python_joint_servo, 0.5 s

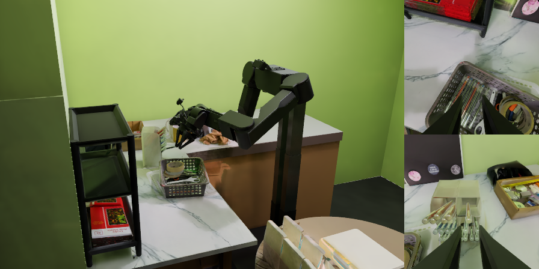R joints -13 3 10 -112 11 -23 61, 486 -236 228, 88 -26 -39, -28 -96 1, 23. L joints 66 -20 -81 93 42 87 -75, 553 112 232, 63 16 -76, 26 -97 1, 26. Camera 1010 1610 856, -33 -88 -34, -94 35 0
right.servo_j([-0.233, 0.054, 0.173, -1.947, 0.185, -0.400, 1.056])
right.gripper.move(0.023)
left.servo_j([1.159, -0.344, -1.414, 1.622, 0.740, 1.510, -1.308])
left.gripper.move(0.026)

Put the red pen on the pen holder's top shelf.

right.servo_j([-0.187, 0.041, 0.198, -2.035, 0.228, -0.402, 1.110])
right.gripper.move(0.024)
